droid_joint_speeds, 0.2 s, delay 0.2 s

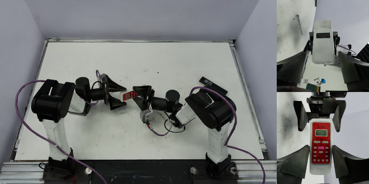R joints 34 115 34 77 -42 -76, 321 24 109, 23 97 -5, 28 -2 96, 54. L joints -11 116 36 65 65 -94, 313 78 109, 23 -97 -11, 29 -4 96, 86. Camera -164 12 939, 51 0 -86, -1 -100 0

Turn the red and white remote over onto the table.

[0.00, -0.01, 0.00, -0.02, 0.00, 0.00, 0.86, 0.01, 0.03, 0.03, 0.01, 0.01, 0.01, 0.51]
